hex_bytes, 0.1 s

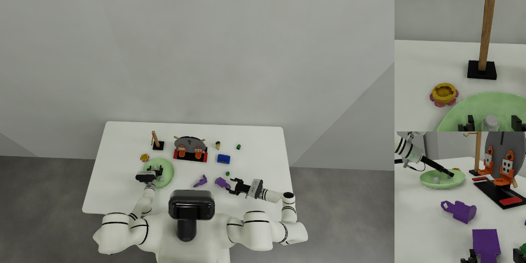R 177 1274 363, -77 50 39, 45 0 89, 55. L -262 1299 475, -2 57 82, 100 -1 3, 55. Camera 1330, -1 87 49, 100 1 0

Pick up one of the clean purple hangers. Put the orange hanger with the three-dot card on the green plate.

8008008008008008000C782481D7687F08027FD0DC
